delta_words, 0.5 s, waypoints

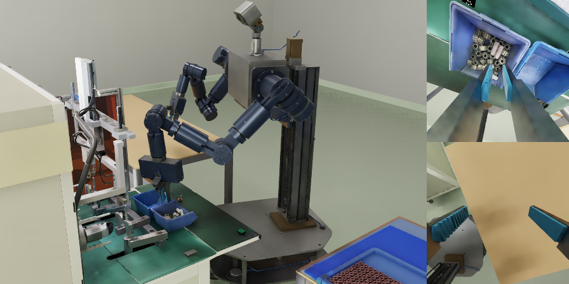R -221 797 2459, -29 95 -9, -25 2 97, 92. L -176 820 1635, 11 99 4, -87 7 48, 16. Base. Camera 917, 0 34 94, 100 0 0

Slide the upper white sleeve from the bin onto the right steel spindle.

R right 0 L right 15 down 4 away 15 tipaway 3 ccw 28 tipright 9 close 2 B500500500
